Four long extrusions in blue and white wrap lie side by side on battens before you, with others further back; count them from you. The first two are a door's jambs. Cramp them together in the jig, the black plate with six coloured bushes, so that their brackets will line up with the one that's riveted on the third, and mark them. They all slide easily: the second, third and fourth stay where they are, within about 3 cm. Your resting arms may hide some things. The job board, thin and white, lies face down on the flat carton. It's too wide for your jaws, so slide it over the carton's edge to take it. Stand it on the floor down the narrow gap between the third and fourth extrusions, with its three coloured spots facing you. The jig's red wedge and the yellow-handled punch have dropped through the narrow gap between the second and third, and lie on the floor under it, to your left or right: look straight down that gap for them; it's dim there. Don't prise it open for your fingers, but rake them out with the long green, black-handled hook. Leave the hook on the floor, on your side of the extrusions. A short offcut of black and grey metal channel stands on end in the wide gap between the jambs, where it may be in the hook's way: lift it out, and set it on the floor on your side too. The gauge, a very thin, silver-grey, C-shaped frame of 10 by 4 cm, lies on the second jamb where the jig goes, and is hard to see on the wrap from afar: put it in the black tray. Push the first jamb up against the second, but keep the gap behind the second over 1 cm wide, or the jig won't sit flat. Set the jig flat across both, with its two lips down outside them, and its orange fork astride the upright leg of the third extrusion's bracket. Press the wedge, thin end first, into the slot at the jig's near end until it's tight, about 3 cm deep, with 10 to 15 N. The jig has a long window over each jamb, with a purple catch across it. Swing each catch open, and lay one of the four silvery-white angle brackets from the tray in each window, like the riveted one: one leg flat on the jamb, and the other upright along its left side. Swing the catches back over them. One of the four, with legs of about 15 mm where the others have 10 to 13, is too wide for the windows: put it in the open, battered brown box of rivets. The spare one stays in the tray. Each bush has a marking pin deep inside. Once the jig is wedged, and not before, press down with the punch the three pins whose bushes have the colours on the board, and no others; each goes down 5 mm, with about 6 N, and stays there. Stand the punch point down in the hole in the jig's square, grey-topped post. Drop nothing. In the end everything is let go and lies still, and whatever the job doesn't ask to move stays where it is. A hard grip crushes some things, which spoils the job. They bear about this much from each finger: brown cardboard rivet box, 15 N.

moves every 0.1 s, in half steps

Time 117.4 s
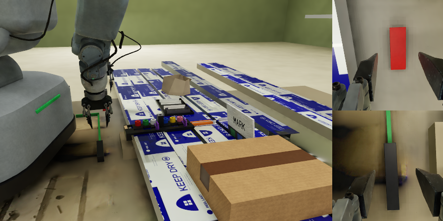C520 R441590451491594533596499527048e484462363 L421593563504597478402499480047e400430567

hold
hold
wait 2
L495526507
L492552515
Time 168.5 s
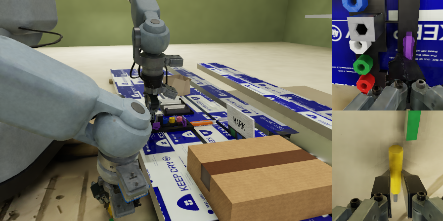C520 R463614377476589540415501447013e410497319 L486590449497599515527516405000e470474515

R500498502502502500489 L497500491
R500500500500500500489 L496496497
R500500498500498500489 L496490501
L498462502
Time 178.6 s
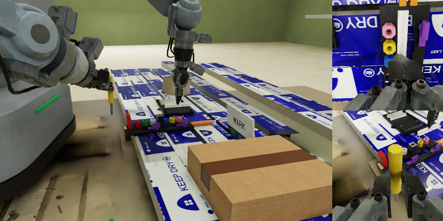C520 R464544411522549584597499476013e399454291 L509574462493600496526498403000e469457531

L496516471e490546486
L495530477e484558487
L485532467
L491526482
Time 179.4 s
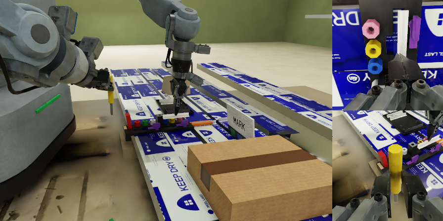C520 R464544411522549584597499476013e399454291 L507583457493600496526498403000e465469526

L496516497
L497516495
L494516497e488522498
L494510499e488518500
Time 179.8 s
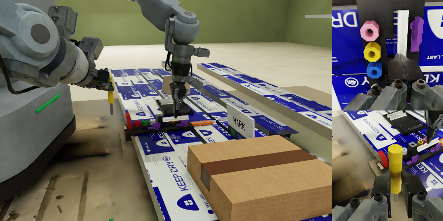C520 R464544411522549584597499476013e399454291 L506585457493600496526498403000e465471526

L494504497
hold
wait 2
L500508500501498496500
L502514502501498492500
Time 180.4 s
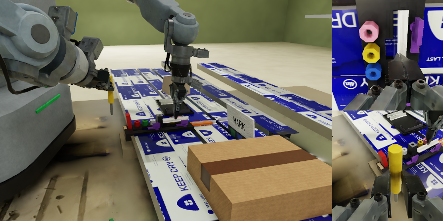C520 R464544411522549584597499476013e399454291 L507586457494600496527498404000e464473526

L496512501
L493512503503500496500
L498514502
L496514499500500498500
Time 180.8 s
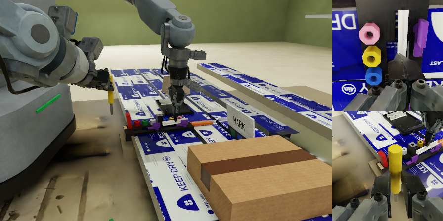C520 R464544411522549584597499476013e399454291 L507588457498600497527498404000e463474526

L496512499e490512498
L494510501e490512500
L494510499499500506500
L498510500496500512500
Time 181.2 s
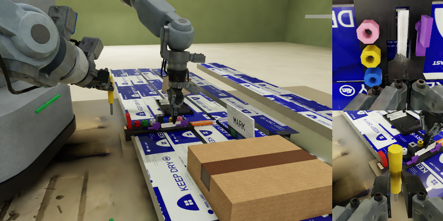C520 R464544411522549584597499476013e399454291 L505591457496600496527498404000e462476525

L502510500497500510500
L502512500
L502512498
L500512500
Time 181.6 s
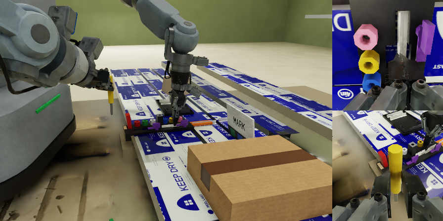C520 R464544411522549584597499476013e399454291 L506592457493600495527497404000e463476524

L498514502
L498514502
L500500500
hold
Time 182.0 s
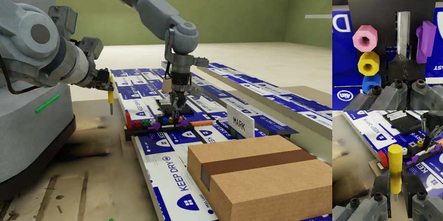C520 R464544411522549584597499476013e399454291 L506593457493600495527497404000e463476523

L500500500
hold
L500500500500500500514
L498500500500500500510
L500500500500500500507
hold
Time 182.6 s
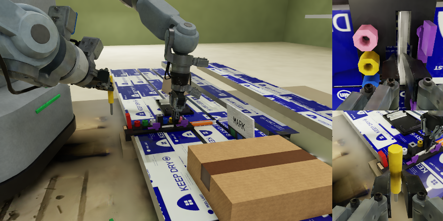C520 R464544411522549584597499476013e399454291 L506593457493600495527497404009e463476524

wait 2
L500458500
L500418500
L507422521
L506448543
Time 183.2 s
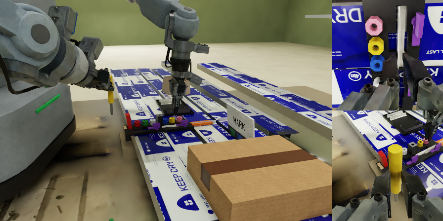C520 R464544411522549584597499476013e399454291 L506582458493600495527497404009e463472528

L498474568
L502482567
L502490567500502500500
L504496569
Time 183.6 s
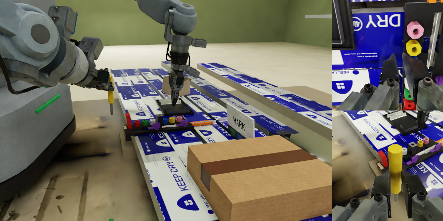C520 R464544411522549584597499476013e399454291 L505578474492600495526498403009e457467538

L503498571500502498500
L503498573
L501498573500502500500
L501498573
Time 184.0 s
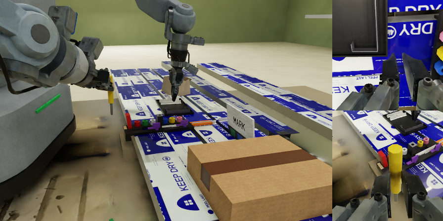C520 R464544411522549584597499476013e399454291 L506578488492600495524497403009e452463544

L502500577
L503500575500502500500
L503500575
L502500577
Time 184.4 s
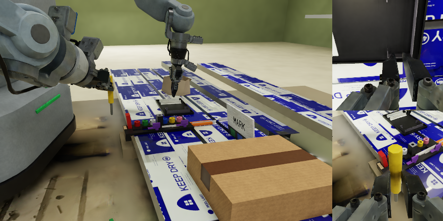C520 R464544411522549584597499476013e399454291 L506578500492600494522496403009e447460549

L502500577502500498505e491464521
L501498575502500498505e510438516
L501498573
L502498567
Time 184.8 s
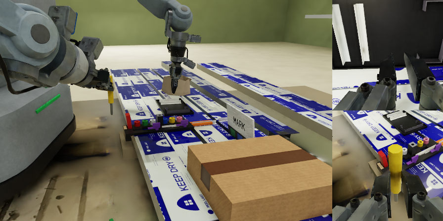C520 R464544411522549584597499476013e399454291 L506578515493600495522496403014e448450552

L500500555502502500500e523446497
L501498535e523458493
L503498533
L503500523
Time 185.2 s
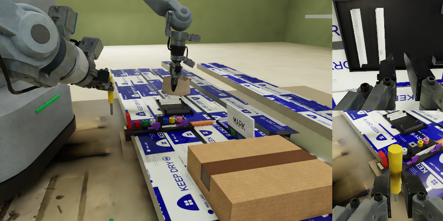C520 R464544411522549584597499476013e399454291 L506578521493600495521497402014e450443552

L500500524
L500498524e513478496
L501498520e513478494
L503498521
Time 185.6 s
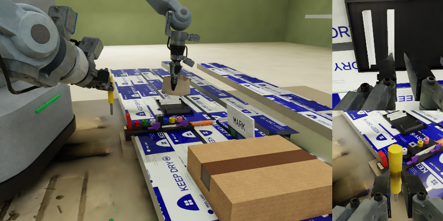C520 R464544411522549584597499476013e399454291 L506578525493600495521497402014e452440552

L501500518
L502500516
L500500512e511486494
L501500508e511488494
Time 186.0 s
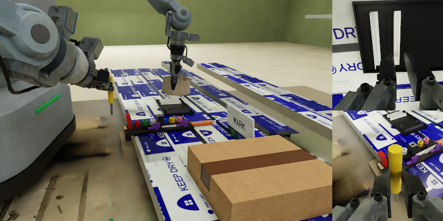C520 R464544411522549584597499476013e399454291 L506578527492600495521497402014e453438551

L501498504
hold
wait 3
L496526499
L488550496
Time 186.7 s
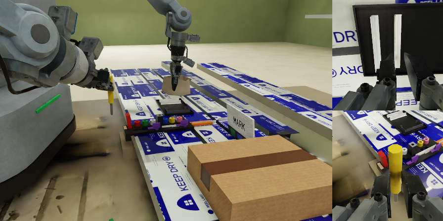C520 R464544411522549584597499476013e399454291 L506581527493600495521497402014e454439550

L481564495
L482562497e531522472
L490548500e531514472
L491536505
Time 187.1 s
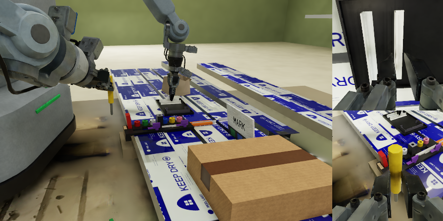C520 R464544411522549584597499476013e399454291 L504591526493600495521497402014e459443546

L497520506
L494510501
L498504502500502502486
L498502500500502502486
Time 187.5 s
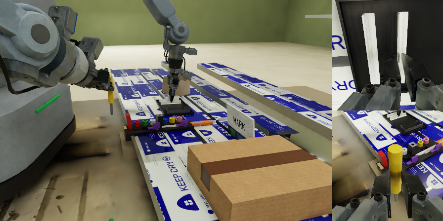C520 R464544411522549584597499476013e399454291 L504593527492600495521497402007e459444545

L498502500502500500492
L496502499
L496502497
L496502497
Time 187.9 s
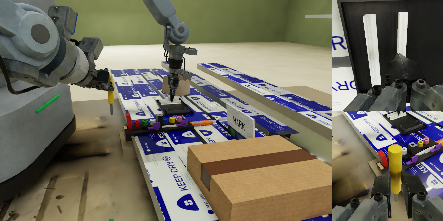C520 R464544411522549584597499476013e399454291 L504593527493600496521498402000e459443545

L495454491
L494408487
L498416459
L490454432
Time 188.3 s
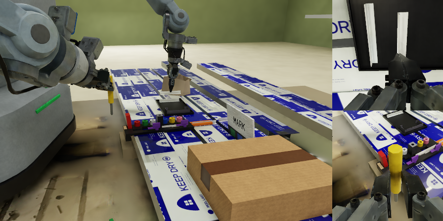C520 R464544411522549584597499476013e399454291 L502580523492600497522499402000e456436549

L476480419e513480492
L481488424498500500500e516484488
L479492426
L479494428
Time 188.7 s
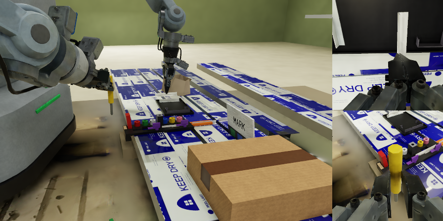C520 R464544411522549584597499476013e399454291 L498578509492600496523498403000e458434547

L479492424498500500500
L481490422
L479492424
L479492422500500500500e505526493
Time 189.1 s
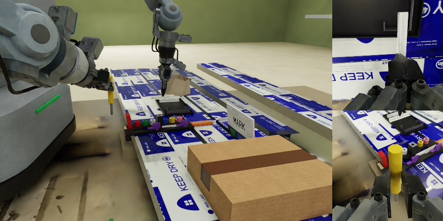C520 R464544411522549584597499476013e399454291 L494577495493600497523498403000e461435545

L477494424e503534494
L476494419
L479494422
L479494424498500502500e508534485
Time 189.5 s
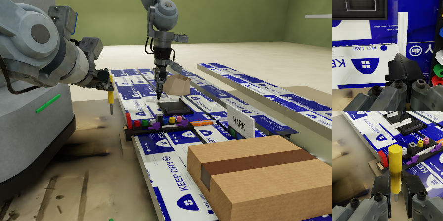C520 R464544411522549584597499476013e399454291 L490576481493600497524498403000e464440542

L477494426e504544488
L477496424498498500500
L478494422
L475492423
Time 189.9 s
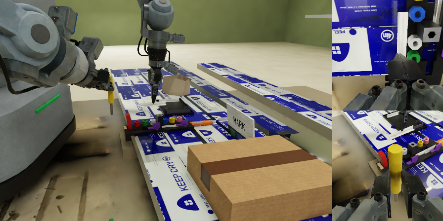C520 R464544411522549584597499476013e399454291 L486575466493600496525498403000e466447538

L477494426e503552478
L479494428500500502500e497564481
L483498451
L492510458
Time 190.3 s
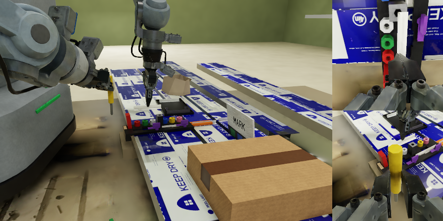C520 R464544411522549584597499476013e399454291 L483574455493600496525498403000e467454534

L493524467500498500500
L491524466e488554484
L498524484e476556496
L498526490
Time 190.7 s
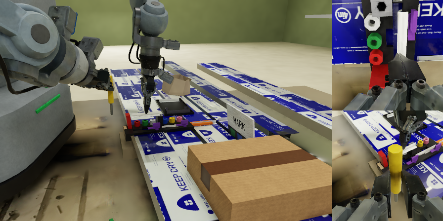C520 R464544411522549584597499476013e399454291 L482579450493600496526498403000e466463531

L500524498
L501518496
L500516498e484528502
L500516500e479532503
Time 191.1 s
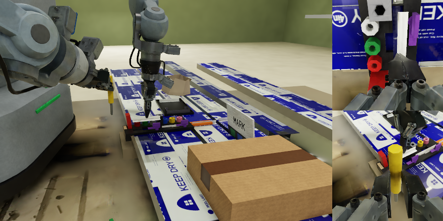C520 R464544411522549584597499476013e399454291 L482582450493600496526498403000e465466530

L498516498
L502516500
L502510498
L500504498e490514502
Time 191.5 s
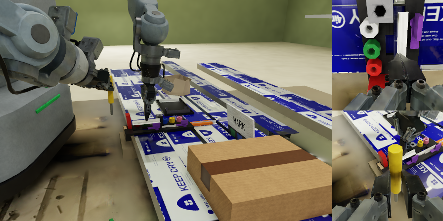C520 R464544411522549584597499476013e399454291 L482585450493600496526498403000e463469530

Le490512502
hold
hold
hold
L504506503501500496500
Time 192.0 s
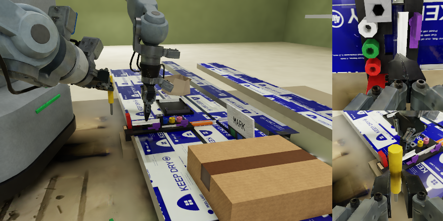C520 R464544411522549584597499476013e399454291 L482585450493600496526498403000e462471530

L503512505501498492500
L498512502
L492512501501500496500
L500512502501500494500
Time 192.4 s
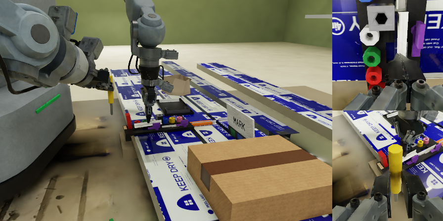C520 R464544411522549584597499476013e399454291 L483587450498600497527497404000e461472530

L494512501
L496512501e490514498
L498514500500500498500e490516497
L496512499
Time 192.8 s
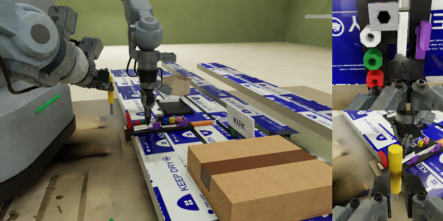C520 R464544411522549584597499476013e399454291 L483589451499600497527498404000e460474530

L494508497500500502500
L494506497499500506500
L496508497498500510500
L500510498496500512500
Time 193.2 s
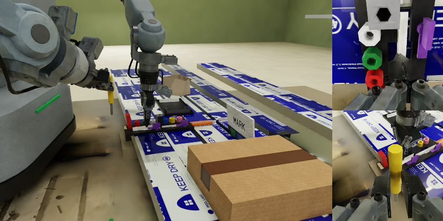C520 R464544411522549584597499476013e399454291 L482591451494600496527498404000e460474529

L502512498497500506500
L502512498
L500500500
L500500500
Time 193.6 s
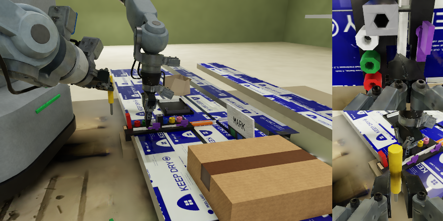C520 R464544411522549584597499476013e399454291 L482592450493600495527497404000e460474529

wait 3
L500500500500500500514
L500500500500500500510
L500500500500500500507
hold
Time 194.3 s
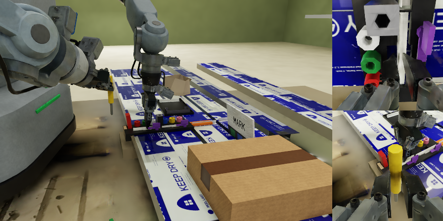C520 R464544411522549584597499476013e399454291 L482592450493600495527497404009e460474529

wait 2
L500464500
L500428500
L513444480502500486500
L519480467506502475500
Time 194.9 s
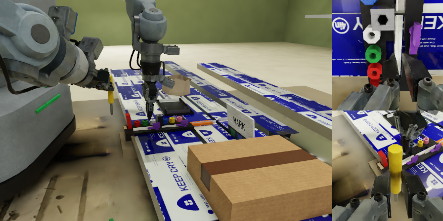C520 R464544411522549584597499476013e399454291 L485583450500600498528498404009e461472530

L504502460506504473500
L501506464508502473500e507526469
L501514470508502477490
L498522471505502483490
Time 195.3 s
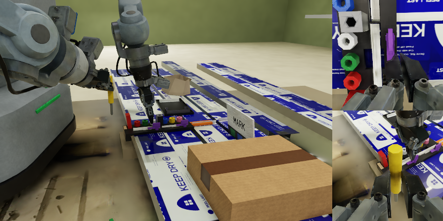C520 R464544411522549584597499476013e399454291 L487585443519598503527498404002e462476524

L496532487503500490500
L495538495
L496524514
L494508527
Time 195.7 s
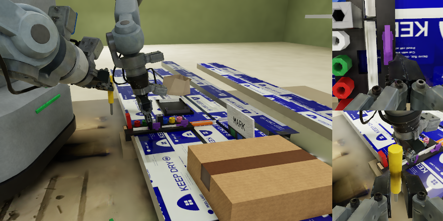C520 R464544411522549584597499476013e399454291 L487590443522598504527498404000e461479522

L495502532
L497500532
L508500528
L517500521
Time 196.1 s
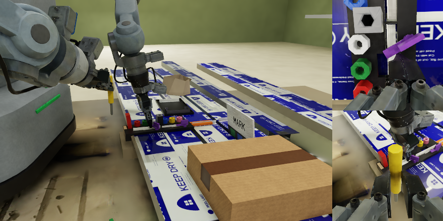C520 R464544411522549584597499476013e399454291 L486591449521598504527498404000e460477526

L519498509
L517498507
L512496502
L508496501
